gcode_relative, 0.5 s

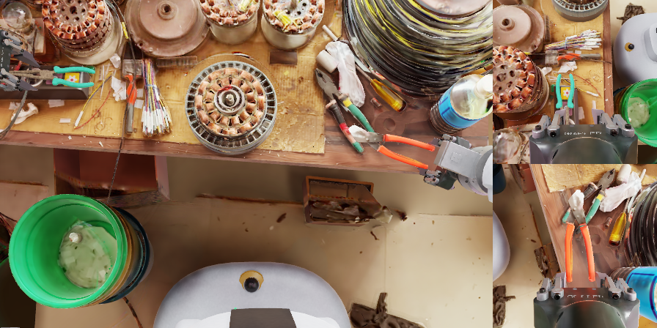R 358 -331 482, 31 15 -94, 89 -38 23, 48. L 505 397 558, -1 -31 -95, -100 5 0, 44. Camera 142 16 1583, 19 0 -98, -2 -100 0

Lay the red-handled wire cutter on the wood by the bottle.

T1 G91 G1 X-5.2 Y-70.5 Z-14.8 A2.3 B5.4 C9.9 S4.3
T2 G91 G1 X-27.5 Y-4.7 Z23.1 A0.0 B0.0 C0.0 S45.0
